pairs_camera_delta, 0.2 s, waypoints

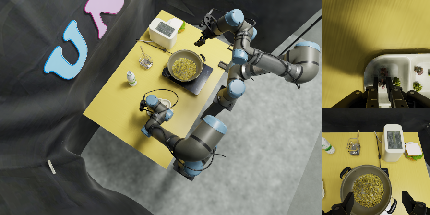R 232 -427 1180, -41 -1 91, 53 -82 22, 87. L -56 40 1460, 0 26 97, 21 -94 26, 18. Camera 1440, 1 -26 -97

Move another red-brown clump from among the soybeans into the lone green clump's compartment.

L: position x=+15 y=-8 z=-25 rotation rx=+0.1 ry=-0.2 rz=+0.0 grip=+1
